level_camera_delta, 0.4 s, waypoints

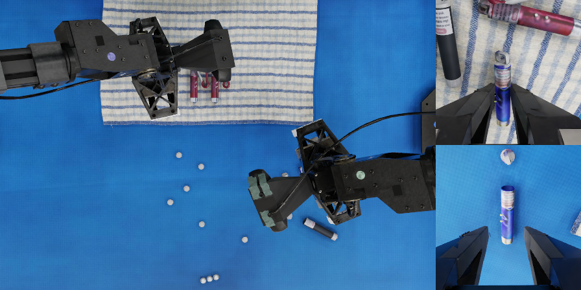R 170 809 -41, 1 100 2, -38 -1 92, 29. L -92 840 113, -1 100 0, 22 0 -98, 12. Camera 860, 1 100 0, 100 -1 0

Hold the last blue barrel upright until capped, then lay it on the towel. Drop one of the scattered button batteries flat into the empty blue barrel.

R498504500500500499501 L501499500500500500488
